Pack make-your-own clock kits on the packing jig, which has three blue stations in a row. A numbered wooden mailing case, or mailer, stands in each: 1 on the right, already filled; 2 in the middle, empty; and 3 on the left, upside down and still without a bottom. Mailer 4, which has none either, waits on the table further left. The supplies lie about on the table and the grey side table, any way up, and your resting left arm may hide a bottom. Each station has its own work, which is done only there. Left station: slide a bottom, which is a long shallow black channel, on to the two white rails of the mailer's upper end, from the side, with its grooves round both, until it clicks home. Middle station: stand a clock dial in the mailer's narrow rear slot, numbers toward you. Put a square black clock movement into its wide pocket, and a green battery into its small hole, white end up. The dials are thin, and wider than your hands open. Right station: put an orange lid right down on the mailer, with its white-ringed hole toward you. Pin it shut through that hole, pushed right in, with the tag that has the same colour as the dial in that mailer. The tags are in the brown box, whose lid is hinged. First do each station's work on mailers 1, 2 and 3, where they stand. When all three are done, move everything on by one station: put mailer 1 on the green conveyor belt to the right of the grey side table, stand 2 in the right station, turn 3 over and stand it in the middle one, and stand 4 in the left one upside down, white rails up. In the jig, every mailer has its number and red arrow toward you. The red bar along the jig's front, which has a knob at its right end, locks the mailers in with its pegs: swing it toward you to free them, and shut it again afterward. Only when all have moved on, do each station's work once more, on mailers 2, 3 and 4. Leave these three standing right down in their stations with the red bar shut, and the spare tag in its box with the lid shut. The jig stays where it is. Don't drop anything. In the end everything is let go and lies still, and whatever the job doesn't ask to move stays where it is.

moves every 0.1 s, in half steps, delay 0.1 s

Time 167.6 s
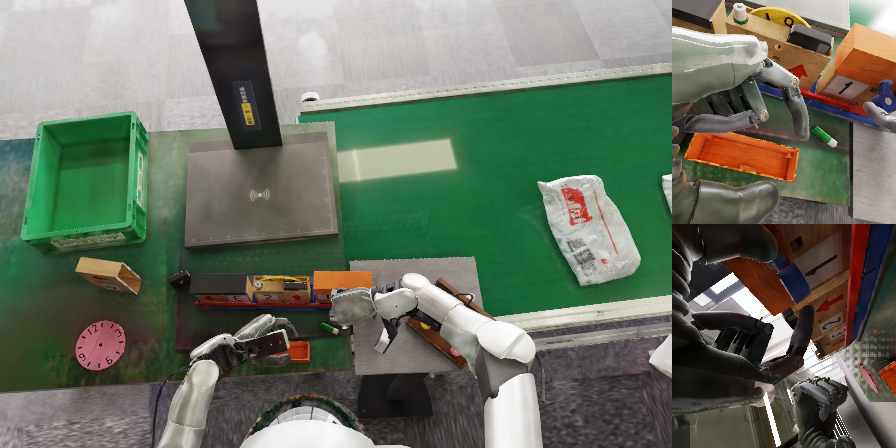C564 R502792332463569562418507443038e580741289 L469785306574561470468493406036e412771232

R513476488500504500500
R515474490
R515472492
R513472492502504500500
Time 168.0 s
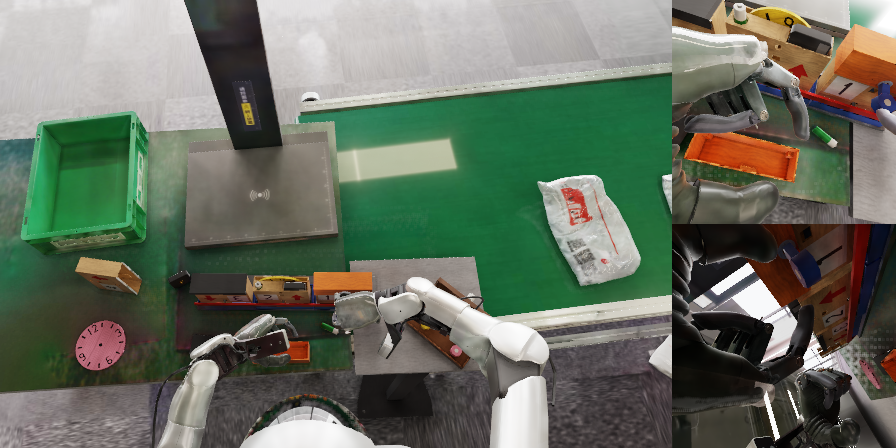C564 R505788328464570562418507444038e586740288 L469785306574561470468493406036e412771232

R513472492e527498491
R511478493e521502492
R519492494498506500500
R526498495498508498500
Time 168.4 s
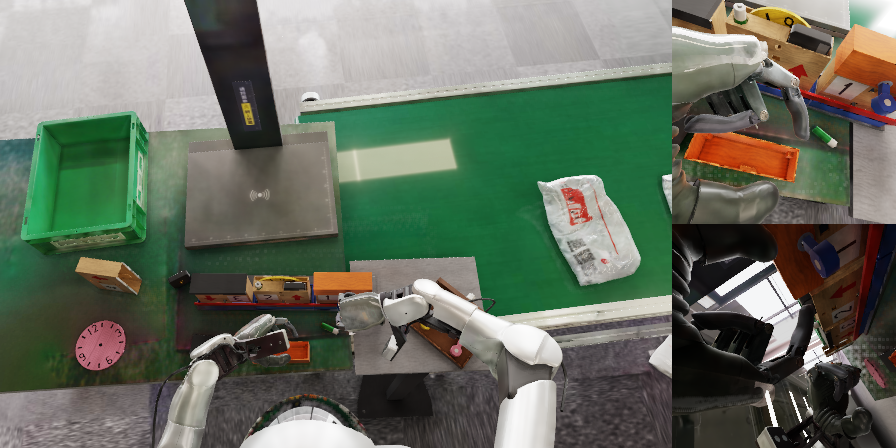C564 R507784327465570563417507445038e590739287 L469785306574561470468493406036e412771232

R532500496498510498500
R530500495496512498500
R532500494496512498500
R530500495496510498500
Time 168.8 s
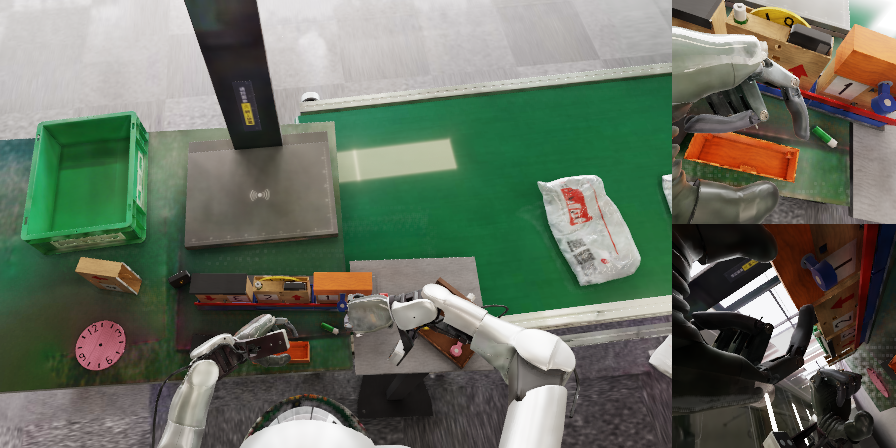C564 R513784325470571563413507451038e595739284 L469785306574561470468493406036e412771232

R530500497496510498500
R520498498498506500500
R520502502498508500500e514510484
R523508503494512501500e514514482
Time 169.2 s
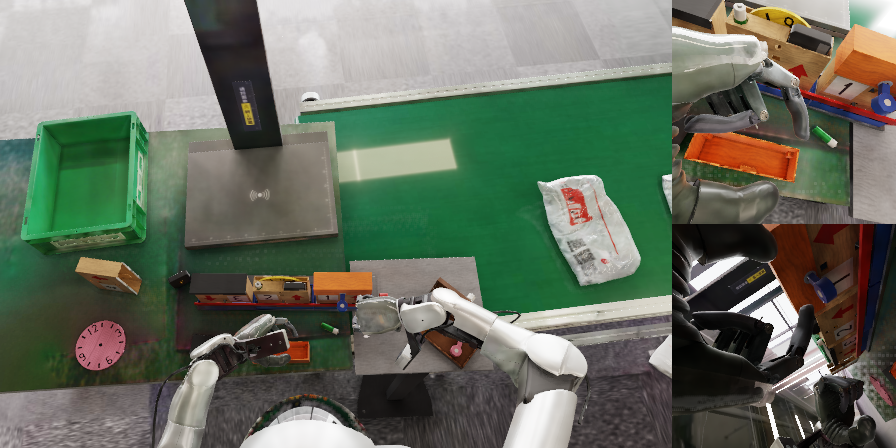C564 R518784325474573563410507456038e600738282 L469785306574561470468493406036e412771232

R528514501492514501500
R529512503492512501500
R529510505492512501500
R523508505494510501500
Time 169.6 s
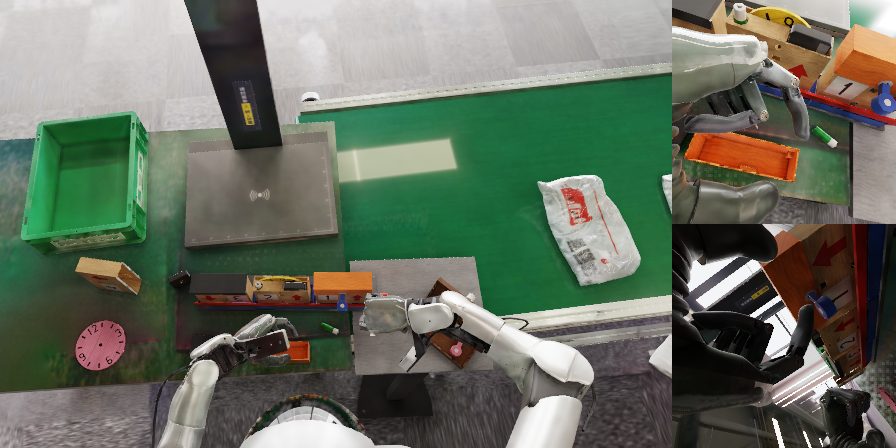C564 R523786325479576561407504463038e603740279 L469785306574561470468493406036e412771232

R523510507494514501500
R525510511492516501500
R527512511488518501500
R528510513488518501500
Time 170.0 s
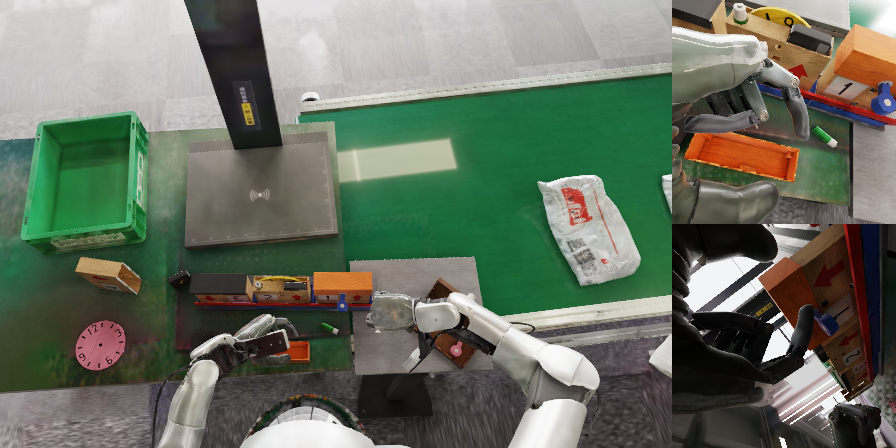C564 R527788326483579559404501472038e605740277 L469785306574561470468493406036e412771232

R526510515488518503500
R524510519486520504500
R524510519484522502500
R521508522484524504500e497514492
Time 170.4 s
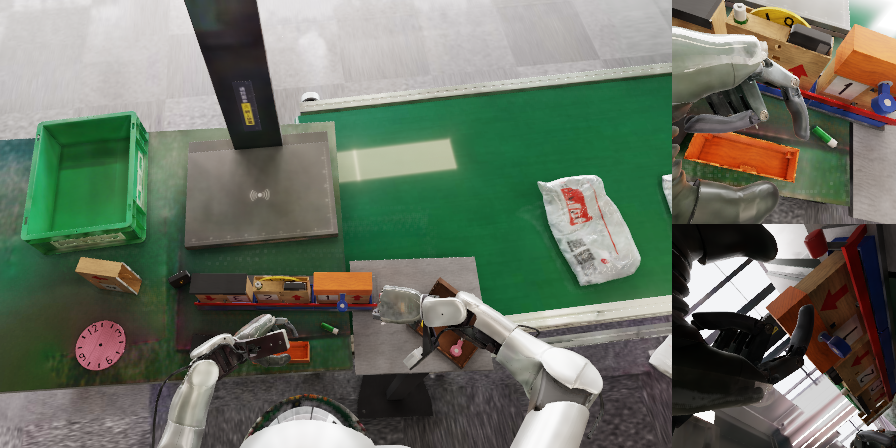C564 R532790329490585551401496487038e606741275 L469785306574561470468493406036e412771232

R519508524482526504500e495514493
R512510517484520504500
R508506521482520504500
R509506525478526505500
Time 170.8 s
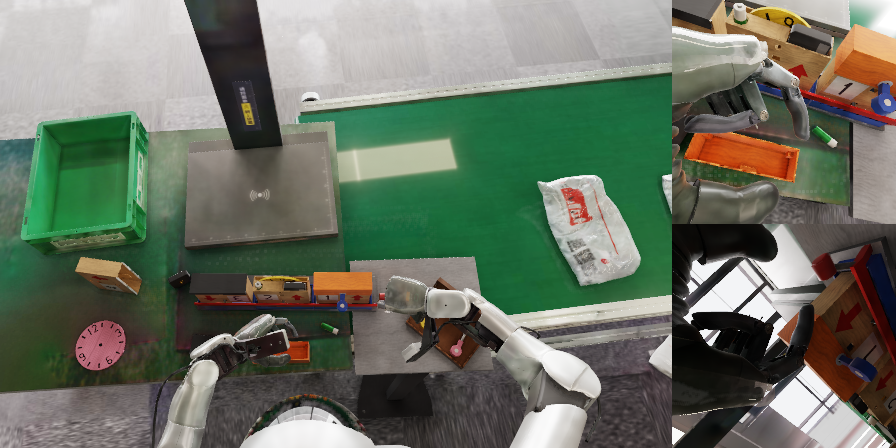C564 R535792333494590543400493502038e605742275 L469785306574561470468493406036e412771232

R504502518486518504500
R500502518486518504500
R503504524481526506500
R499506526477528507500
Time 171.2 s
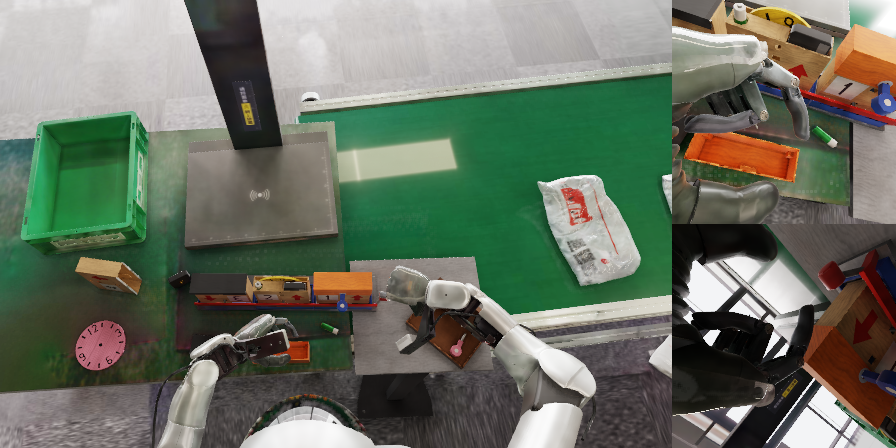C564 R537792337498595532402491518038e603743276 L469785306574561470468493406036e412771232

R499508522475528507500
R496508519475528507500
R496510515474528505500
R495514509474528505500
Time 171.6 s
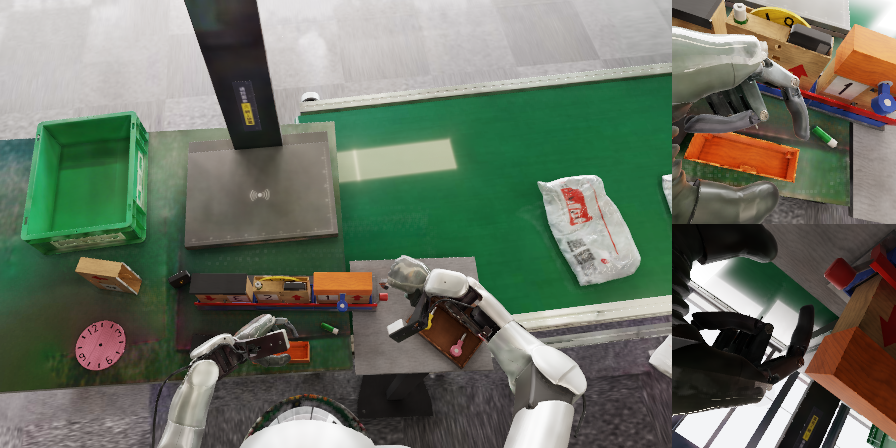C564 R537794341498599514408492539038e600745278 L469785306574561470468493406036e412771232

R495514507477526507500
R498510504486516504500
R498510502496506500500
R498512500
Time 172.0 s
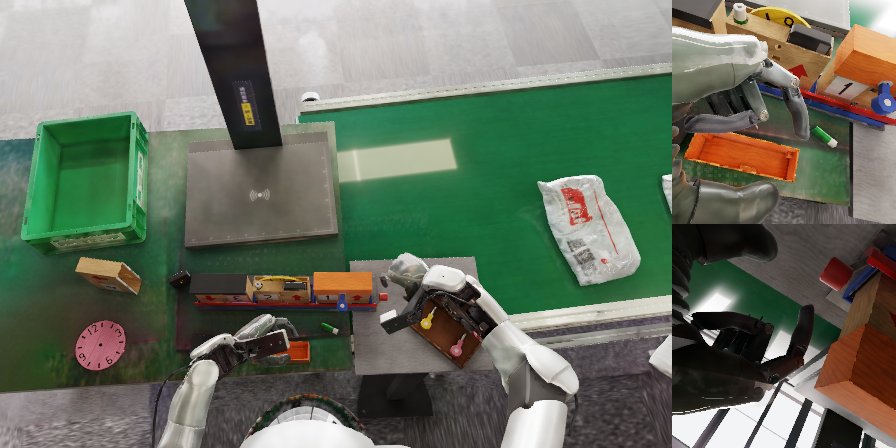C564 R536796342496600502415496553038e597746278 L469785306574561470468493406036e412771232

R498514500
R498512500
R498512498
R498512498
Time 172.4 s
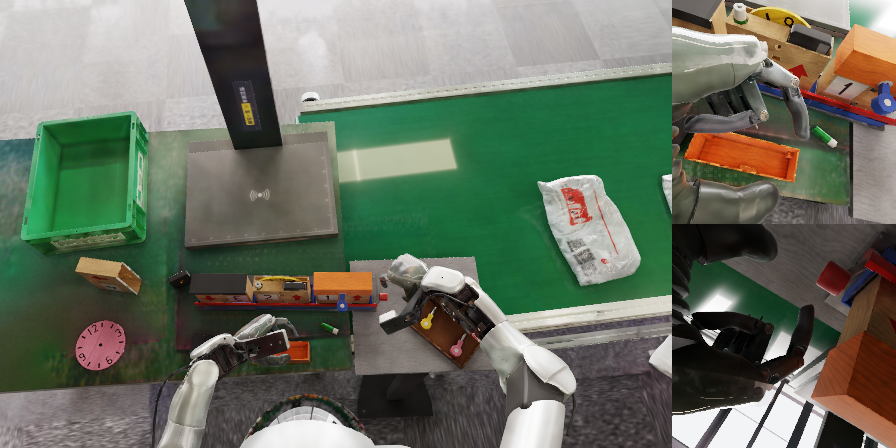C564 R536799342496600502416496553039e596747278 L469785306574561470468493406036e412771232

R500512500
R498510500
R498510498
R498510498
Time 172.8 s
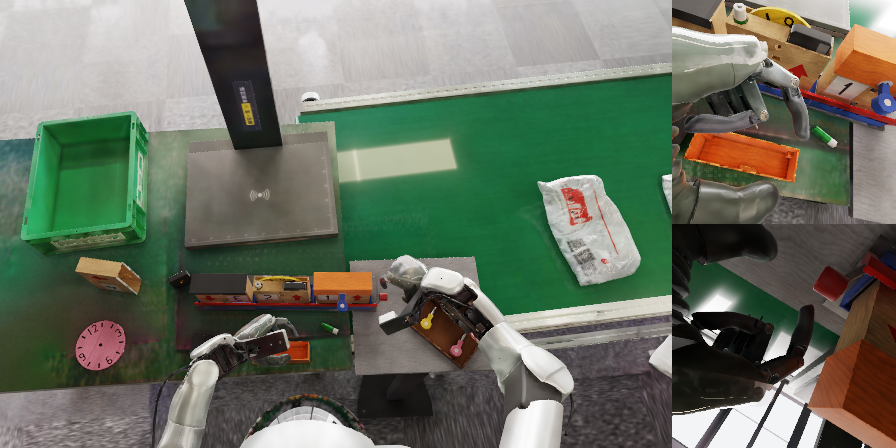C564 R536800342496600502416496553039e595748278 L469785306574561470468493406036e412771232

R500512500
R498512500
R498512498
R498510498
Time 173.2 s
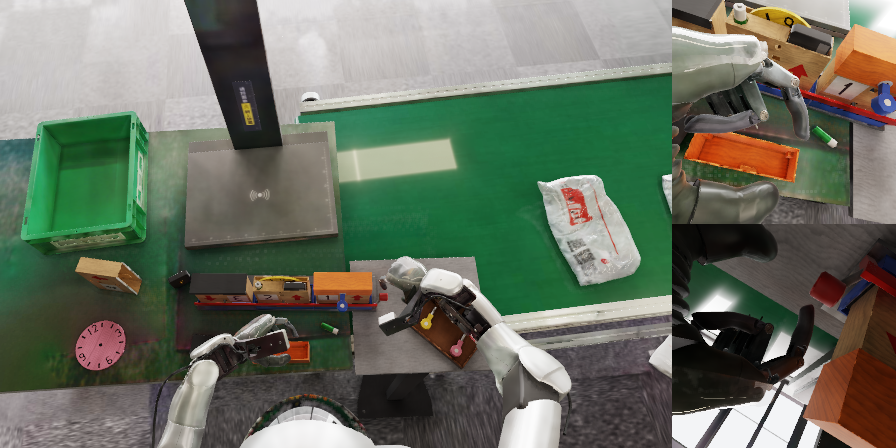C564 R536802342496600502416496553039e594748278 L469785306574561470468493406036e412771232

R498508498
R498504498
hold
hold
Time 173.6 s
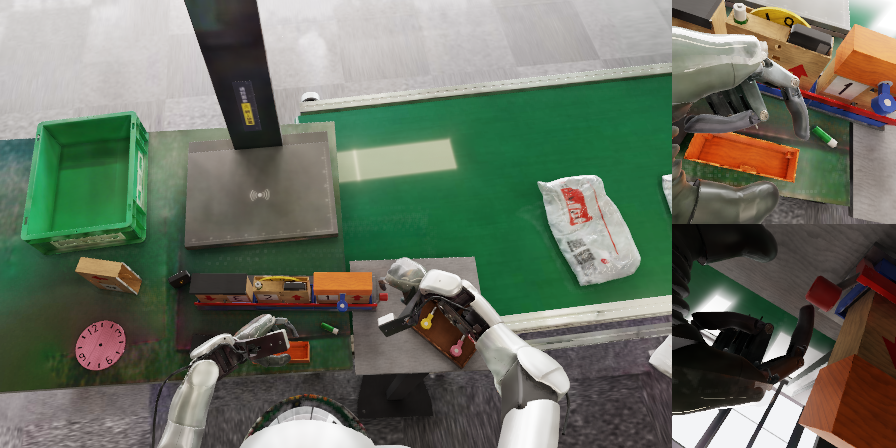C564 R536803342496600502416496553039e594749278 L469785306574561470468493406036e412771232

hold
R501502494
R501502488
R502500480
R501498478
R501498478
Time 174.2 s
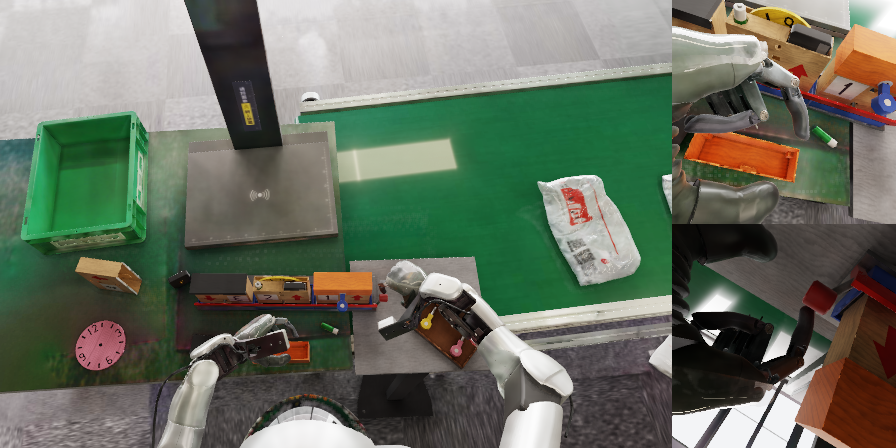C564 R536803339496600503415495553039e596749276 L469785306574561470468493406036e412771232

R502500482
R502502482
R502502484
R502502484
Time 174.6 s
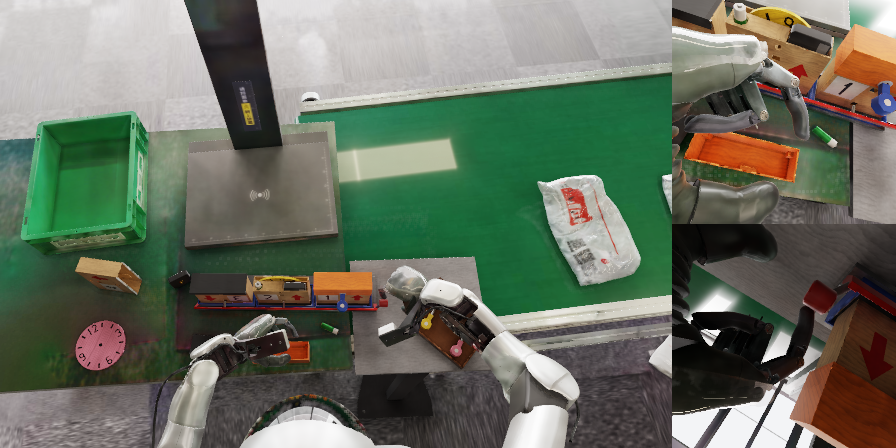C564 R536803336496600503415495553039e598750274 L469785306574561470468493406036e412771232

R500502486
R501502488
R501502490
R501504490
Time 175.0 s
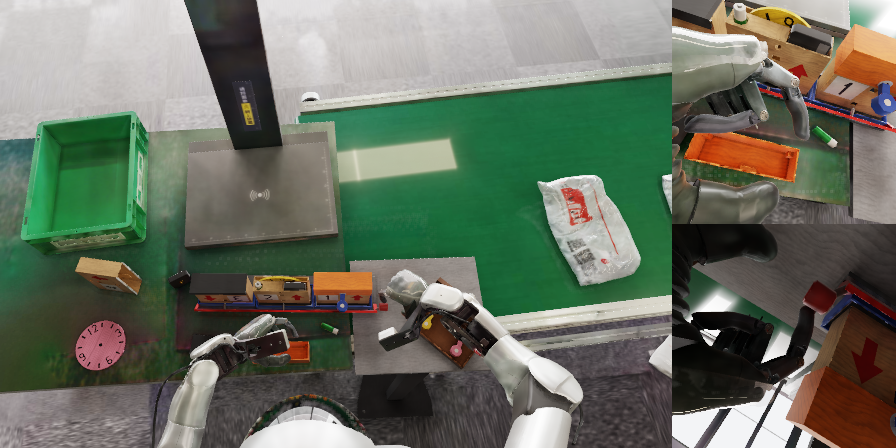C564 R536804333496600503415496553039e600750273 L469785306574561470468493406036e412771232

R501504490
R501504490
R501504490
R501504490
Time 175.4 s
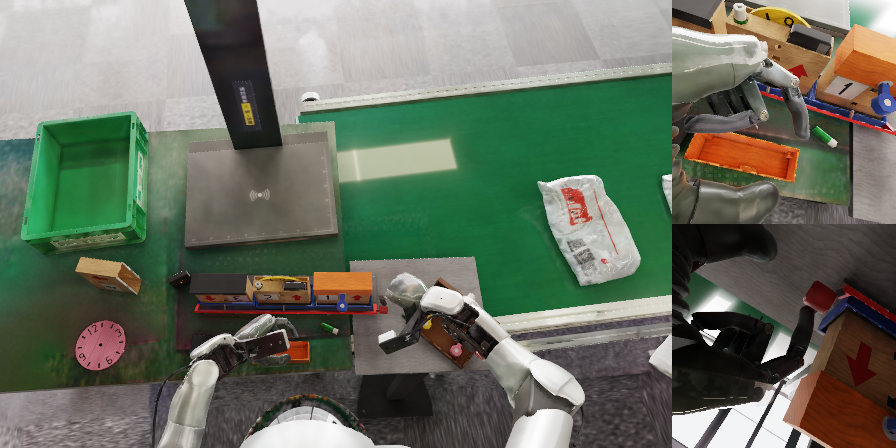C564 R536804332496600502415496553039e601750272 L469785306574561470468493406036e412771232

R501504490
R501504490
R501504490
R501506490
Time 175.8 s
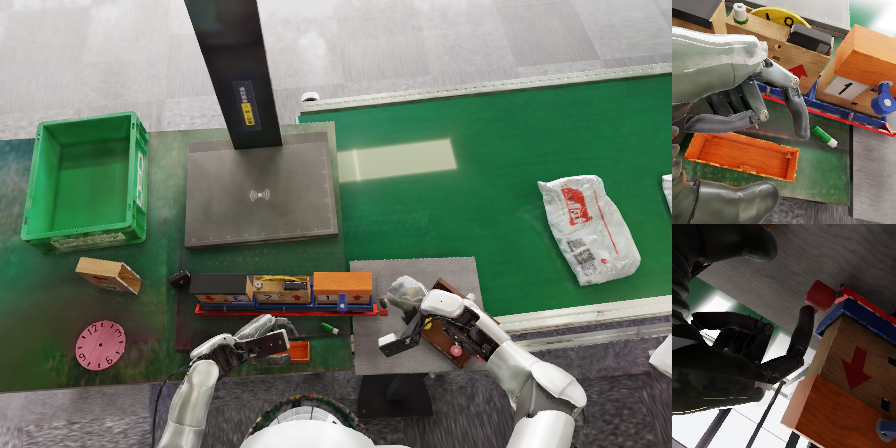C564 R536805330496600502416496553039e601751271 L469785306574561470468493406036e412771232

R501504492
R499504494
R500502498
hold
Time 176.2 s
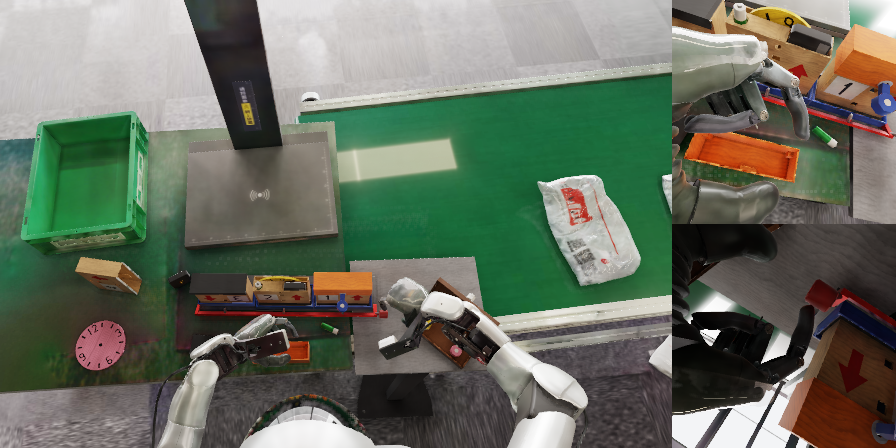C564 R536805329496600502416496553039e602751270 L469785306574561470468493406036e412771232

hold
R500498504
R501494508
R501482508
R501472508498502500500
R501464508500504500500
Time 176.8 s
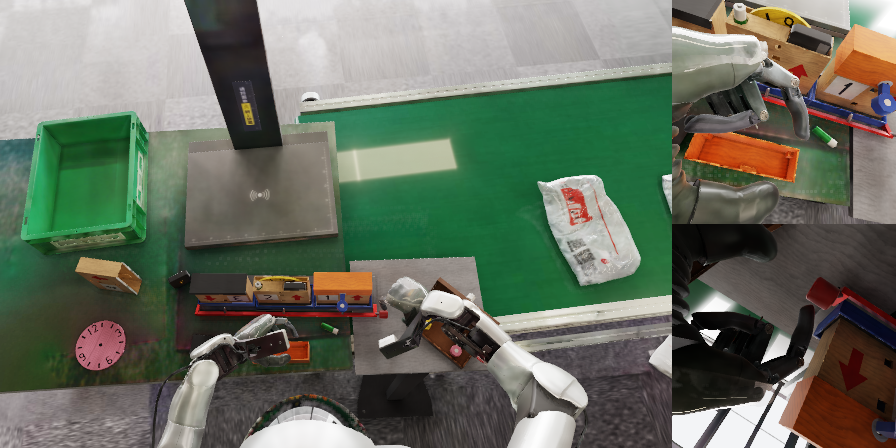C564 R536804329497600501415497553039e602750271 L469785306574561470468493406036e412771232

R503464508500506500500
R503464506
R503470508502504500500
R503472506498518498526
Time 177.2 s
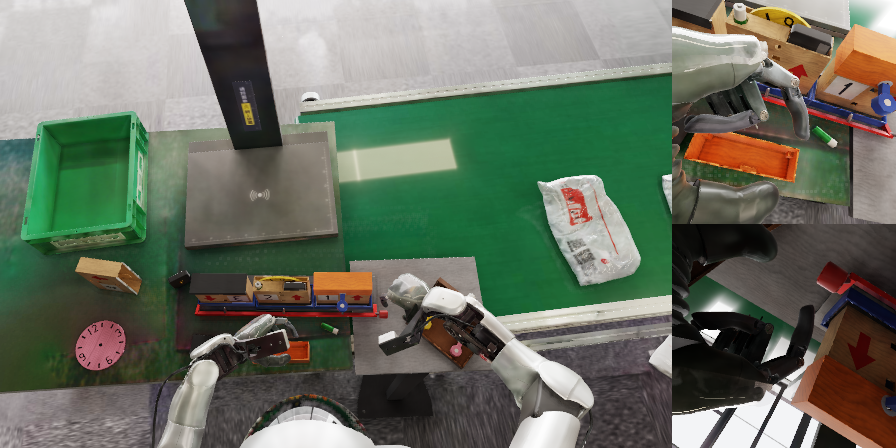C564 R536798329497600500417497556039e604749271 L469785306574561470468493406036e412771232

R502474504494532497526
R502474498494536499515
R501476494494534499500
R501476494492534499500
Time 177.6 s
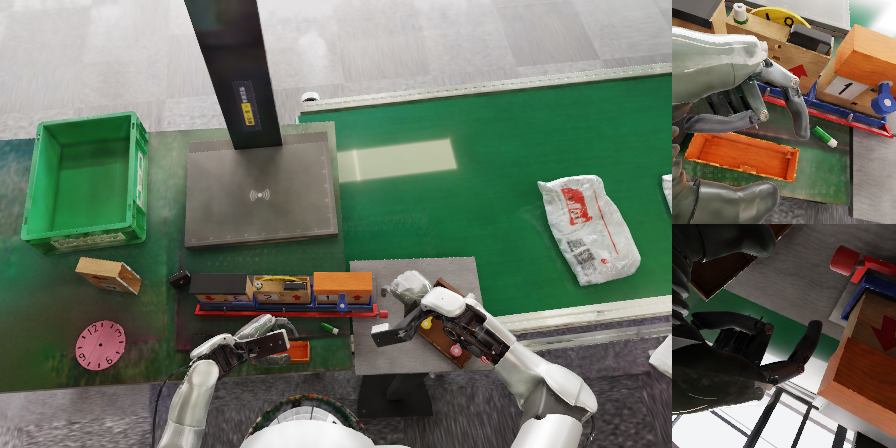C564 R536793330498600497431501573061e605749269 L469785306574561470468493406036e412771232

R500474496494536501500
R496472496496536500500
R493474495494536501500
R488472499496536504500
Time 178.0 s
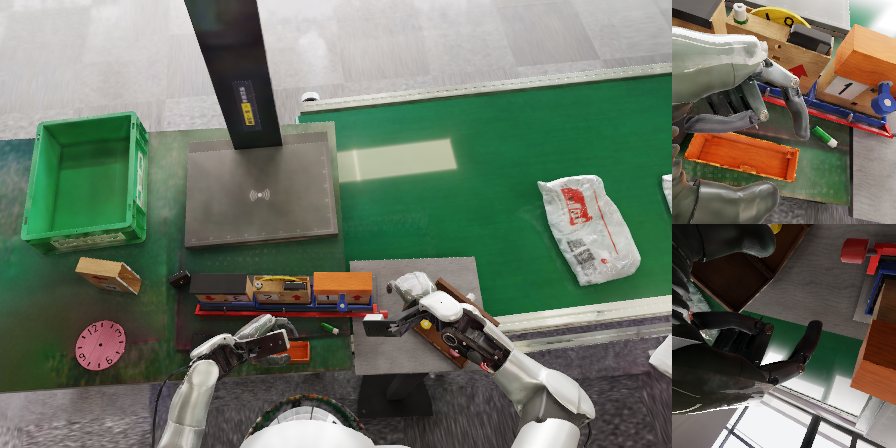C564 R537788329498600493453505588062e603753266 L469785306574561470468493406036e412771232

R486472502497534506500
R488482501498520504500e412586454
R479496492495520511500e375588446
R478486503497526510500
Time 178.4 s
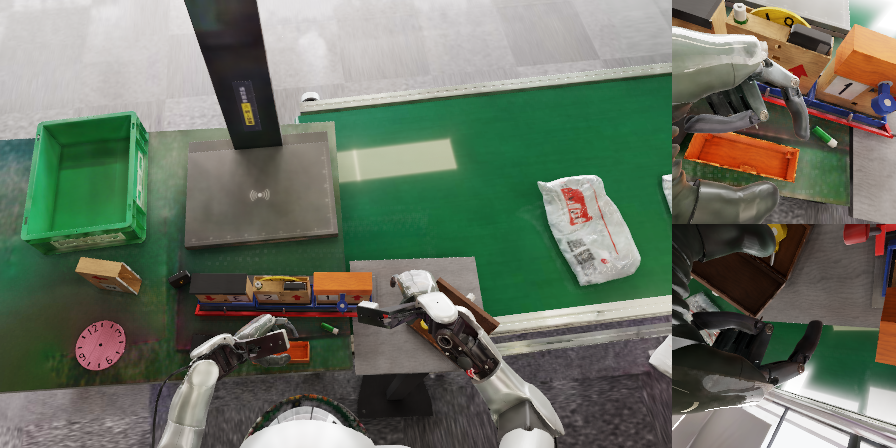C564 R536783331496600494472505596062e591763261 L469785306574561470468493406036e412771232

R470486499495522513500
R473486507499518512500e410522484
R476486515501520512500
R472486515500520514500
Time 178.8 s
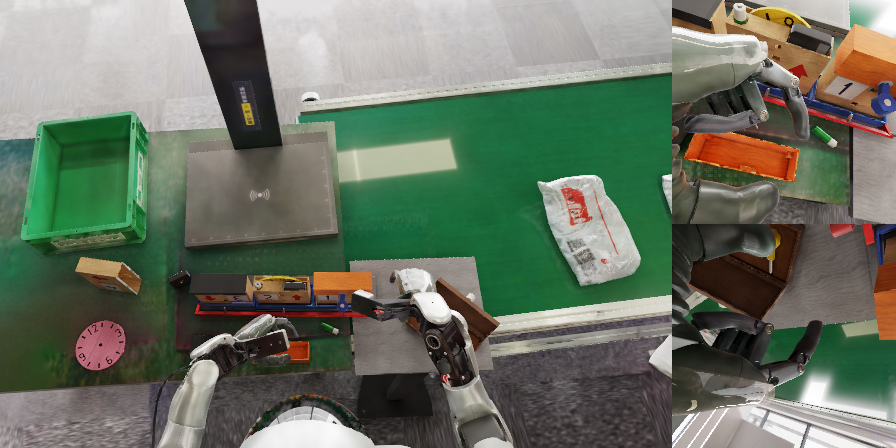C564 R533780333489599494487504599062e571772256 L469785306574561470468493406036e412771232

R481490512499514510500
R481496512501510510500
R482502518501510512500e451500494
R480504520502510514500e443498493
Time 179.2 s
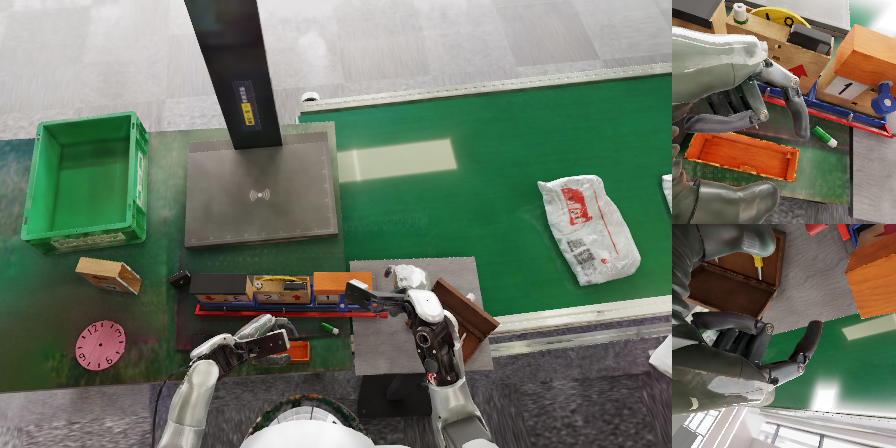C564 R529779336481598498498502600062e560772255 L469785306574561470468493406036e412771232

R472502517500510518500
R481500512499508512500
R485506512501504510500
R488510516501504512500
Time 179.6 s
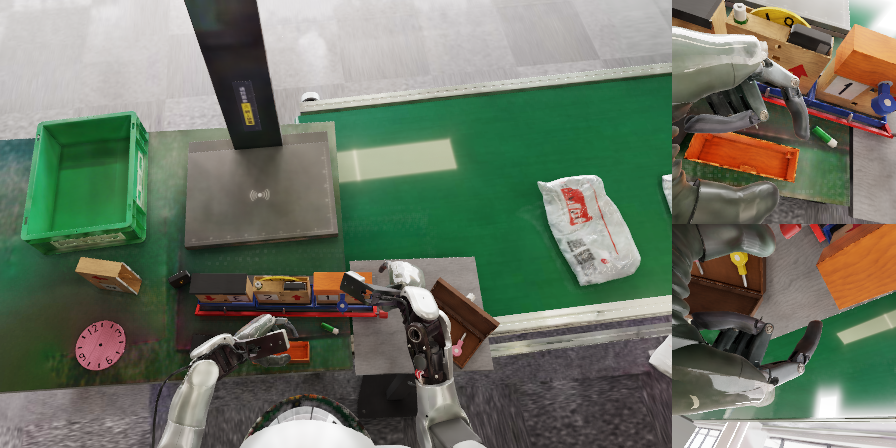C564 R525779339472596499502502600062e553772254 L469785306574561470468493406036e412771232

R488514516502502514500e475496497
R487512514502502514500e475496497
R483512510499502512500
R491508507499500508500
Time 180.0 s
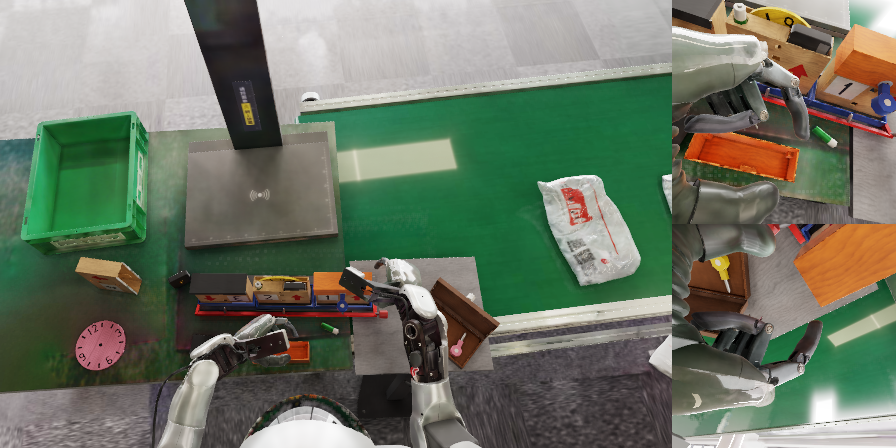C564 R522782342464593501504501600062e550771254 L469785306574561470468493406036e412771232

R495508507501500508500
R495508507501500508500
R494512505499500508500
R496512504501500508500
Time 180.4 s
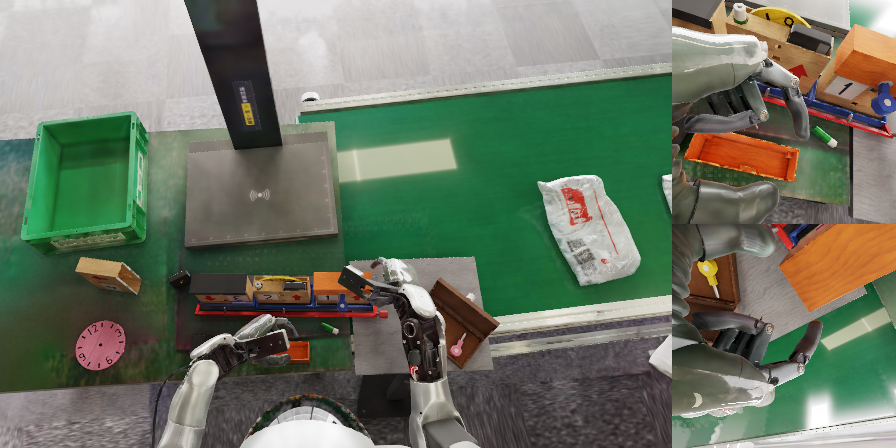C564 R520784343459591501503501600062e550771254 L469785306574561470468493406036e412771232

R496510504501500506500
R498510502499498506500
R498510502
R500508504500500504500
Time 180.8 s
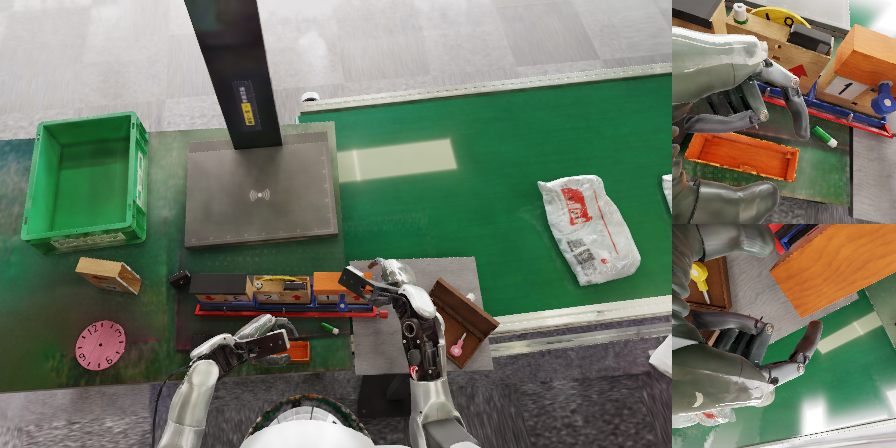C564 R519786343455589500502501600062e550772253 L469785306574561470468493406036e412771232

R498508504e518502502
R500510502500500504500e520504502
R502512502500498504500
R500508502
